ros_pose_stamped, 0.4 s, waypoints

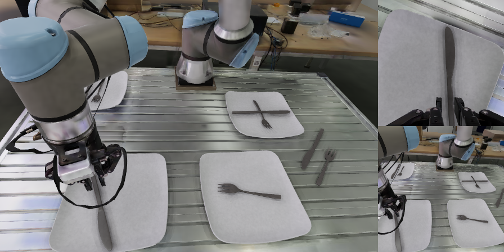R 506 -262 64, 2 1 -100, 36 -93 0, 22. Camera 748 -104 483, -70 10 -71, 6 100 7
pose: {position: {x: 0.5062, y: -0.2618, z: 0.0640}, orientation: {x: -0.983, y: -0.184, z: -0.009, w: 0.002}}
gripper: {position: 0.0220}

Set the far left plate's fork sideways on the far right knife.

pose: {position: {x: 0.5122, y: -0.1481, z: 0.0733}, orientation: {x: -0.995, y: 0.104, z: -0.009, w: 0.000}}
gripper: {position: 0.0216}
